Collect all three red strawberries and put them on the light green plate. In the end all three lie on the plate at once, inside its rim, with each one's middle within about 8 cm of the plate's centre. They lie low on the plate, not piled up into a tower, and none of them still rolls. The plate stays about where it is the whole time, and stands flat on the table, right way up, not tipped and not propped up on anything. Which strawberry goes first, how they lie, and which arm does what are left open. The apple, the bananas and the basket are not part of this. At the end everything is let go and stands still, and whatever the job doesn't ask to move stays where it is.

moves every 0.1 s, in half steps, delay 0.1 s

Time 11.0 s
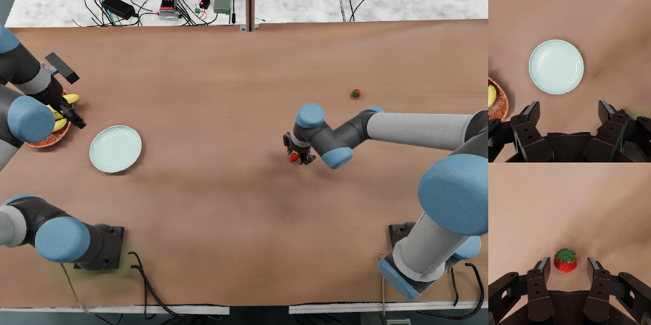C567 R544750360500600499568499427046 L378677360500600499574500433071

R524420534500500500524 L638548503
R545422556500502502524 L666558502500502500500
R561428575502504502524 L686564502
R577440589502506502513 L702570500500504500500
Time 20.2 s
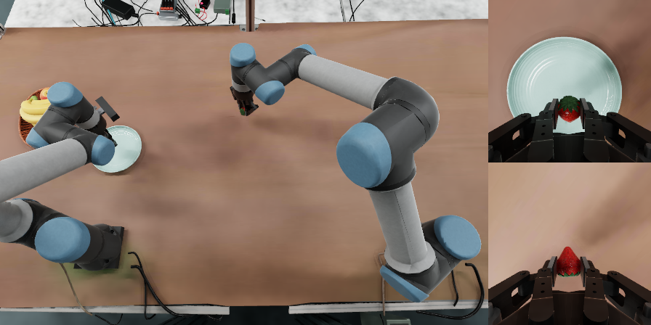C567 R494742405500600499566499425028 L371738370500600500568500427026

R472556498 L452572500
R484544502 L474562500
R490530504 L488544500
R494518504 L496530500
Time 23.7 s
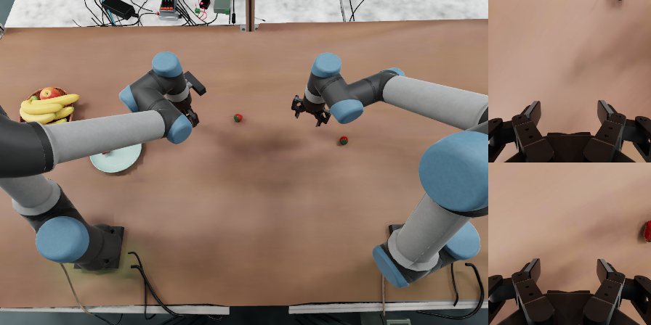C567 R557734390500600499590499456070 L446734393500600500567500426070

R678508456500470500500 L713510556
R668512458500472500500 L703514554
R644522463500478500500 L676524546
R626530467502482500500 L654534542
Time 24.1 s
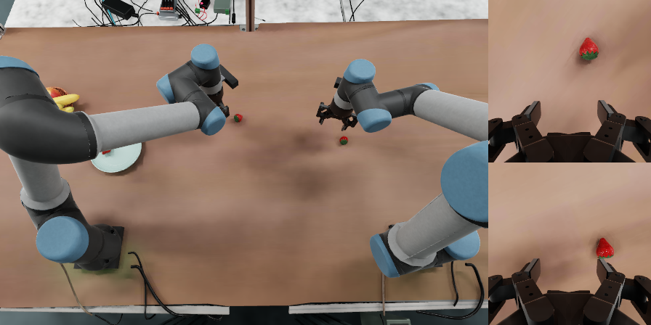C567 R579735385500600499595500468070 L472734400500600500566500425070

R590538477502488500500 L614544531
R562544483502492500500 L580552523
R536538488 L548546514
R520530492 L526538508
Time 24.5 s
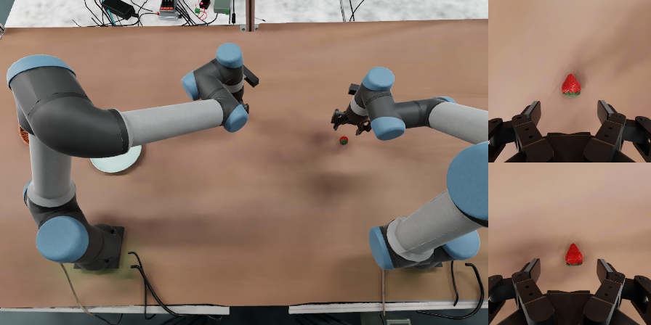C567 R590740382500600500596500473070 L487739404500600500566500425070

R512520494 L514526504
R506512496 L508516502
R504506496 L506508502
R504504496 L504504502
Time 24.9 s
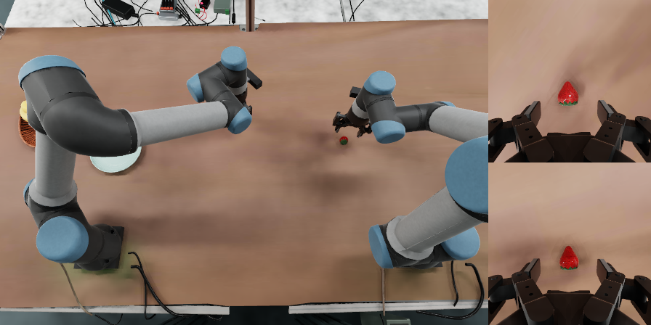C567 R592742382500600500597500474070 L489742404500600499566500425070

R504504496 L504502502
R504502496
R502502498
hold
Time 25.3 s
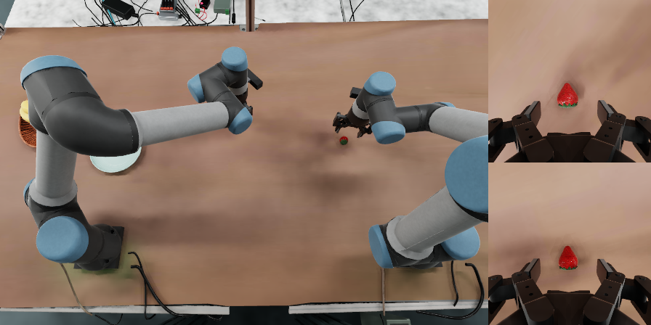C567 R592743381500600500597500474070 L490743405500600500566500425070

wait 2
R498518496 L498518500
R494536490 L496538498
R492550486500502500500 L496552498
R492558484 L492560498
R492550486500504500490 L492552498500500500490
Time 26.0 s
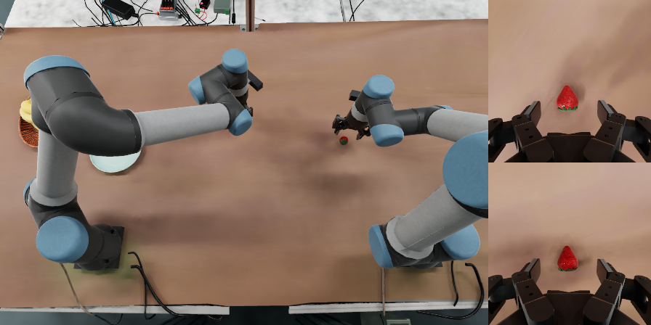C567 R592746380500600500597500474070 L490746405500600500566500425070

R494540490500502500490 L492542498500500500490
R496526494500502500480 L492528498500500500480
R496514496500502500480 L494518498500500502480
R496508498500500500477 L494510498500500502479
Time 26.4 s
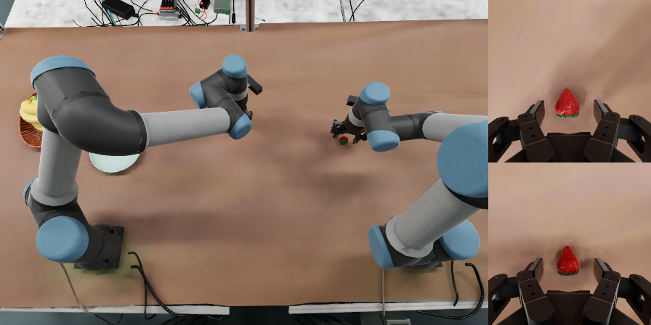C567 R592751379500600500596500473061 L490751405501600500566500425061

R496502498500500500480 L494506500500500502480
R498500498498500500460 L494504500500500502460
R498498498498500500460 L494502498500500500460
R498498498498500500460 L496502498500500500460
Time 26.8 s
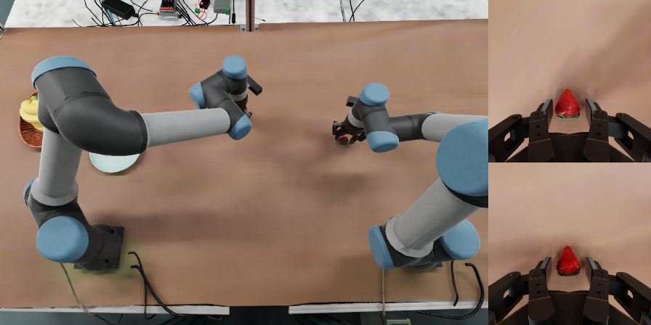C567 R592752379500600500596500473041 L490751405500600500566500425041

R498498500500500500460 L496502498500500500460
R498498502500500500471 L498500500500500500471
R498496502500500500473 L498500500500500500472
R498496502500500500473 L498500500500500500472
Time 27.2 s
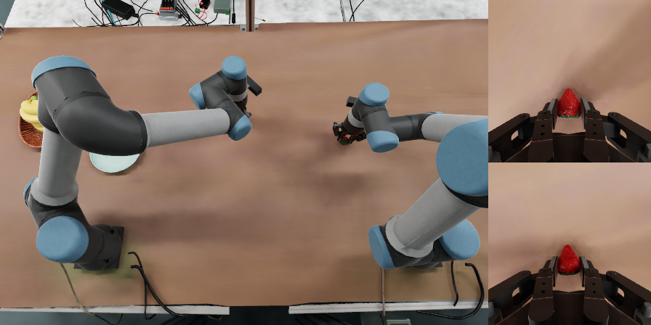C567 R592752378500600499596500473026 L489752405500600500566500425029

R498496502500500500473
R498496502
R498496502
R498496502
R498496502
R500496504
R500496504
hold
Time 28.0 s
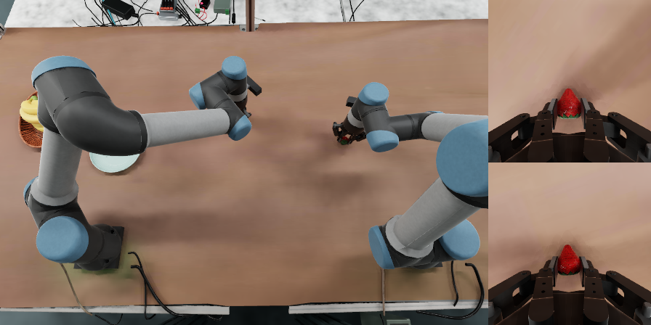C567 R591752379500600499596500473026 L489752405500600500566500425029

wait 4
R500484498 L500482500
R500466498 L502464500
R488440498 L490436498
R476420498 L480410496
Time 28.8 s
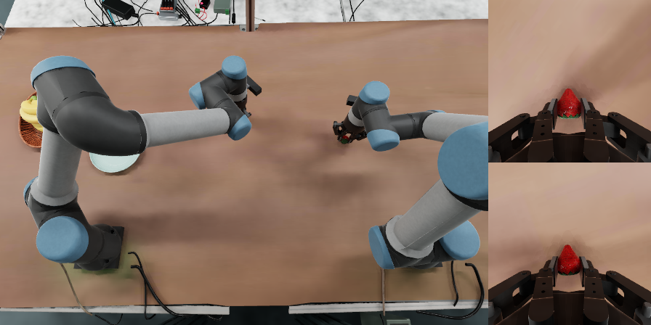C567 R591750379500600500596500473026 L489751404500600500566500425028

R438416497500502500490 L440400487
R404416495500504500490 L404398481
R360430493500508500490 L354416469
R326444490500510500490 L318434462
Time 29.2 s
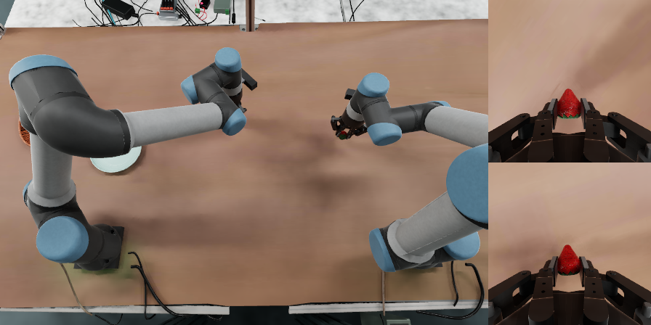C567 R585740379500600500596500472026 L483740403500600500566500425028

R302464488500512500490 L292454454
R288480488500514500490 L278470452
R280492486498514500490 L273482450
R278498486498514500490 L269488448
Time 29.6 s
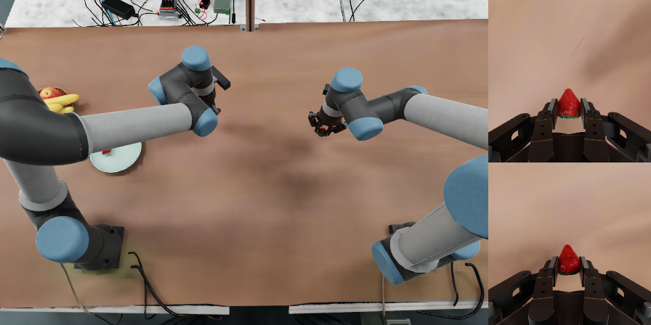C567 R563734378500600500594500467026 L459735398500600500566500425028

R276502484498514500490 L269492448
R276506484498514500490 L267494446
R274506484500514500490 L267496446
R274508484500514500490 L267496446
